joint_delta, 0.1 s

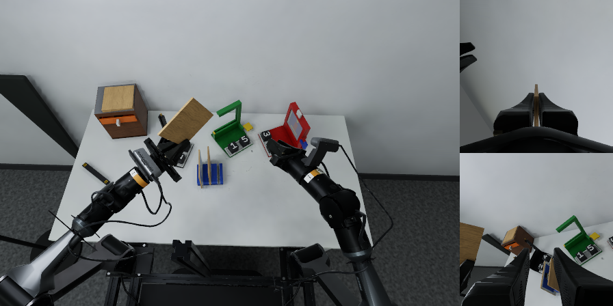R joints 21 46 -60 15 37 21, 244 -166 415, 81 51 -29, 27 -77 -58, 28. L joints -29 50 -37 42 -30 -43, 242 76 413, 66 -73 18, 75 66 -2, 5. Camera -98 -50 1001, 47 1 -88, 3 -100 1

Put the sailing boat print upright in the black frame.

R458539370754653426501 L437477506424500343495
